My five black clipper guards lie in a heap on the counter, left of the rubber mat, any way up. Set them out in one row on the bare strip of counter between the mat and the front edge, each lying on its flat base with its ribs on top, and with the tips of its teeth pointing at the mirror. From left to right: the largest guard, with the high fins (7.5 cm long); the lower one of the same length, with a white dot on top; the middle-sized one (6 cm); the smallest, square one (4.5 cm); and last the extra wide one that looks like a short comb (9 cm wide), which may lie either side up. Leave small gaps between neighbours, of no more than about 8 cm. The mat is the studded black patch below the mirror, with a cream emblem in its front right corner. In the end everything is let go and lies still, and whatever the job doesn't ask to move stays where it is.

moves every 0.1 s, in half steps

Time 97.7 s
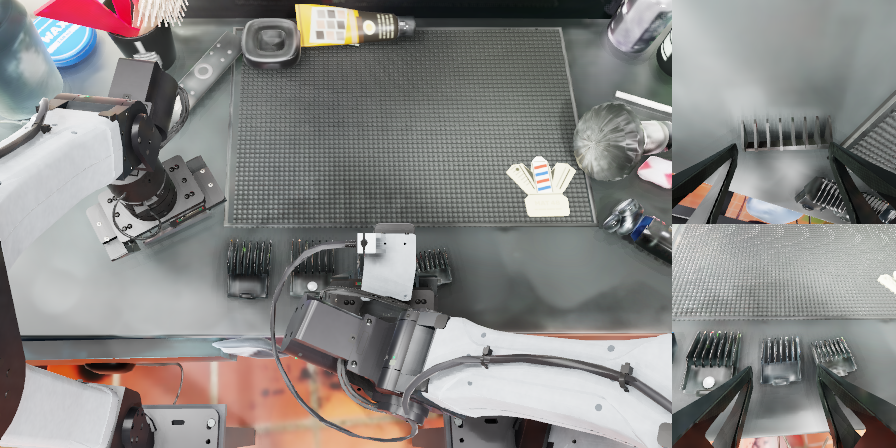C570 R518670297501574567600498500069 L453671313495600502585503552097

R480444513504500509500 L499506506
R482450512503500508500 L499508506
R482454512503500508500 L498508504
R482456512503500508500 L498508504
R483458511503500508500 L497508502
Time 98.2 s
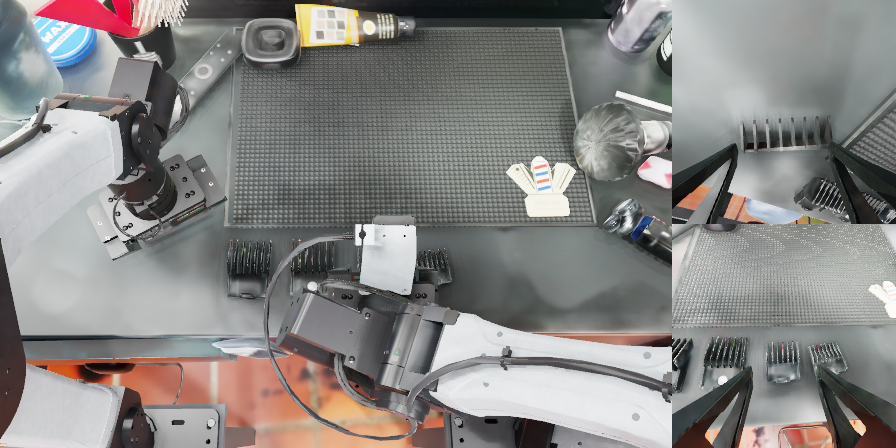C570 R518665297501574567600498500069 L453671313496600502585503552097

R485456510503500508500 L497508502
R485456510503500508500 L497510502
R483464511504500509500 L497508502
R483470511504500509500 L496508501
R485474510503500508500 L496508501
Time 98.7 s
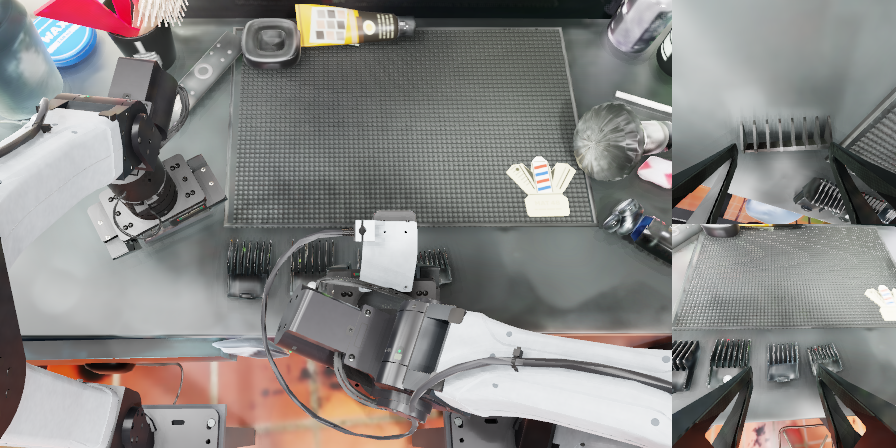C570 R518662297501574567600498500069 L453671313496600502585502552097

R485474510503500508500 L496508501
R485474510503500508500 L496508501
R485474510503500508500 L496508501
R491478508503500505500 L496508501
R496488505 L496508501
R499496503 L496508501
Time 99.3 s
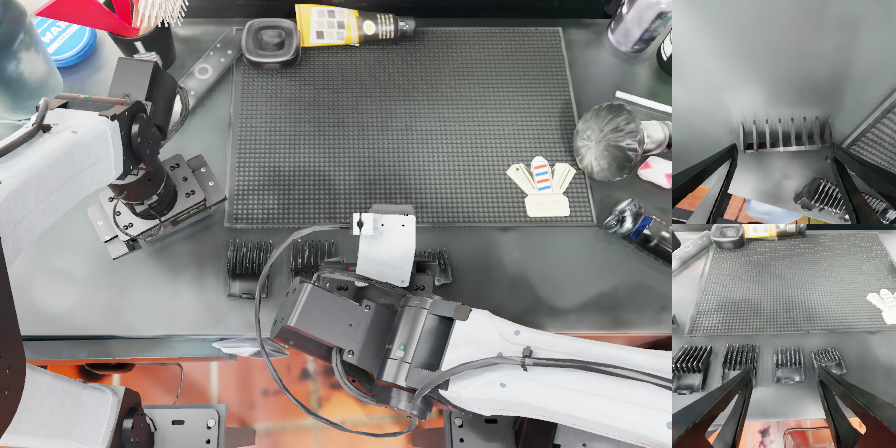C570 R516659298499573568600502500069 L454671313496600502585502552097

L496508501
L496508501
L496508501
L498498501
L500488500497500499500
L503484508498492501500
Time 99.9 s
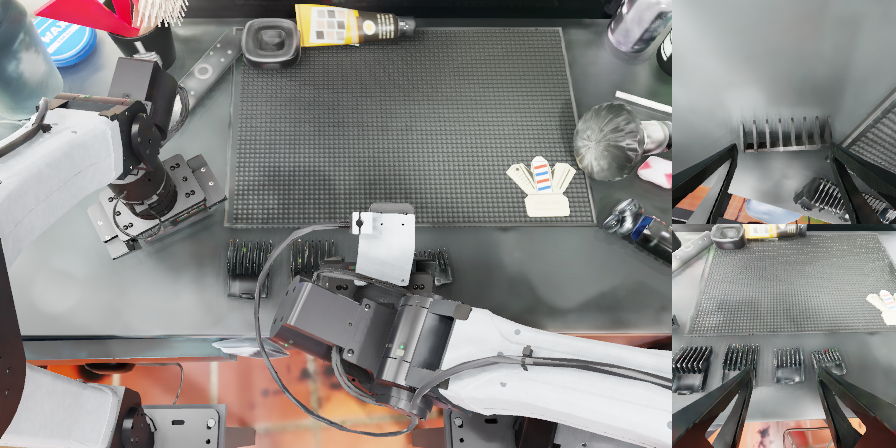C570 R516659298499573568600501500069 L453671313496600502585503552097

L503478519499486503500
L503480522501488502500
L502482525506490501500
L501482521506494501500
L501484521506494501500
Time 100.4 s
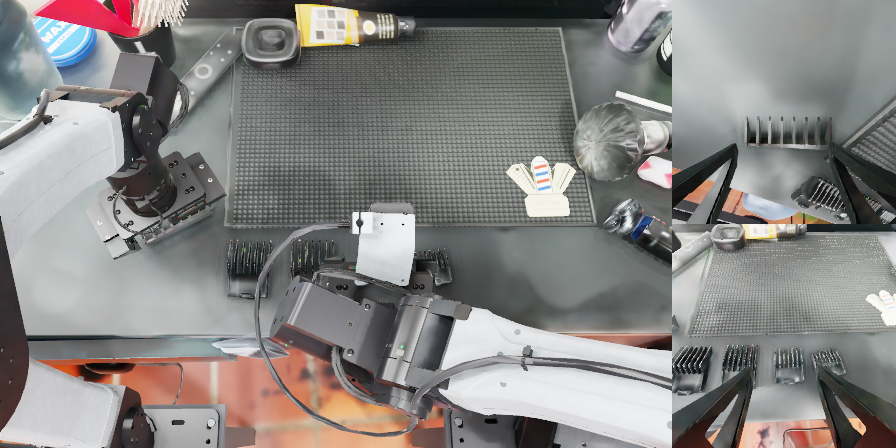C570 R516659298499573568600501500069 L453671313495600499583505556097

L501484521506496501500
L503484519506496501500
L503486515
L503492508
L501496504
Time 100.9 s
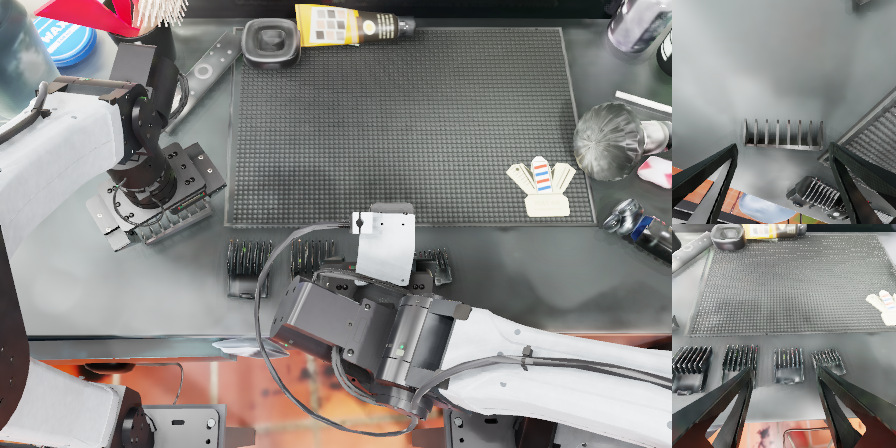C570 R516659298499573568600501500069 L453669316494600501582504557097

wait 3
L502500496501506497500
L503504493501510497500
L503506493501510497500
L502510492501508497500
L502512489501506497500
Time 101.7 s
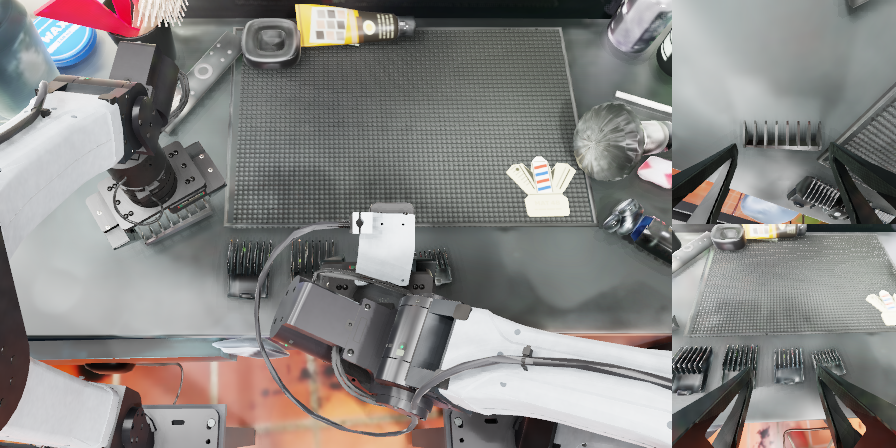C570 R516659298499573568600501500069 L454669316494600502583503556097

L501516487498506497500
L501520483496504498500
L501522483496504498500
L501526480494504499500
L500528478493504497500
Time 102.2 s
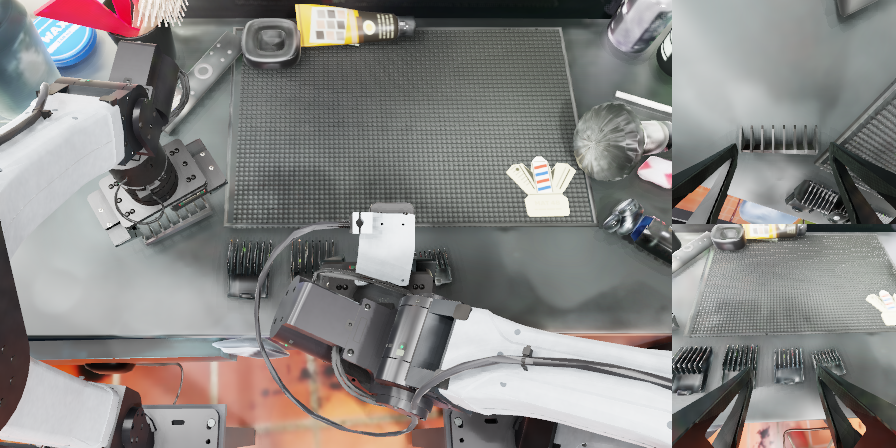C570 R516659298499573568600501500069 L454670317495600504583502555097

L499526477493504497500
L501522476493504497500
L500520478493502497500
L500518478493502497500
L500518478493502497500
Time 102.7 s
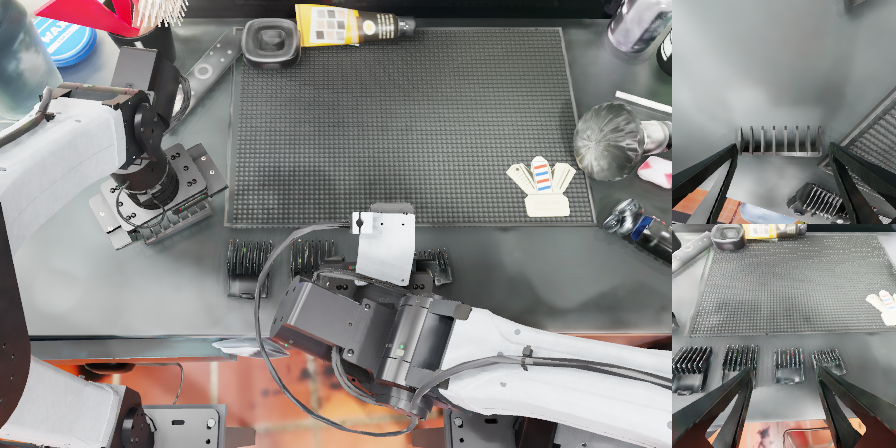C570 R516659298499573568600501500069 L454671316495600503584503555097

L501514483494502499500
L501508490
L499504496
hold
hold
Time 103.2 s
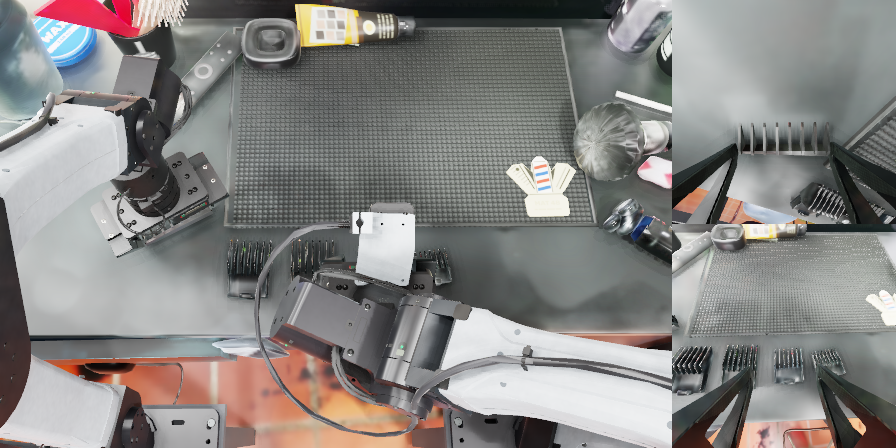C570 R516659298499573568600501500069 L454672314495600501584503554097

hold
hold
L500500500500500500485
L500500500500500500485
L500500500500500500491
L500500500500500500492
L500500500500500500492
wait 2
L501492504
L500484507
L502470513
